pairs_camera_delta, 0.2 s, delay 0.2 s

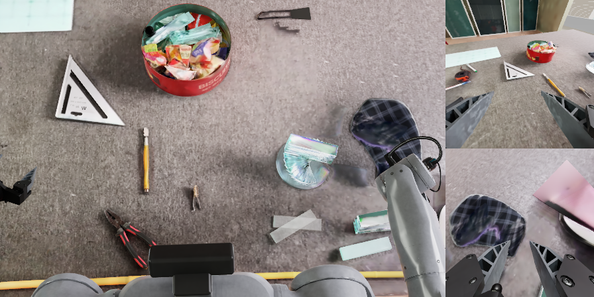R 444 71 1370, 33 4 94, 52 82 -22, 33. L -445 38 1227, 29 -50 81, 94 33 -13, 83. Camera 1376, 0 -36 -93

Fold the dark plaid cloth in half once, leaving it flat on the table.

R: position x=+1 y=+3 z=+28 rotation rx=-5.1 ry=+2.9 rz=+17.0 grip=-1
